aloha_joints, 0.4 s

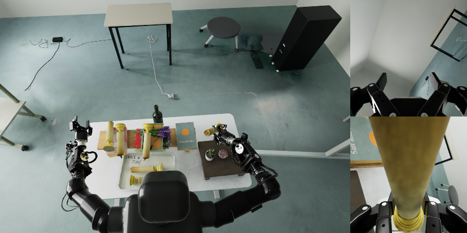R joints 61 -64 14 81 32 9 -21, 502 -320 271, 74 43 -52, 65 -25 71, 41. L joints -45 37 -32 -32 -19 -24 -22, 605 522 303, 99 13 10, 14 -45 -88, 87. Camera -82 -48 1383, 53 -2 -85, -4 -100 0
[-0.792, 0.647, -0.560, -0.554, -0.337, -0.411, -0.380, 1.00, 1.069, -1.124, 0.242, 1.407, 0.553, 0.155, -0.369, 0.47]

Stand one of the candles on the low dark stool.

[-0.792, 0.647, -0.560, -0.554, -0.337, -0.411, -0.380, 1.00, 0.900, -1.247, 0.286, 1.438, 1.075, 0.076, -0.306, 0.00]
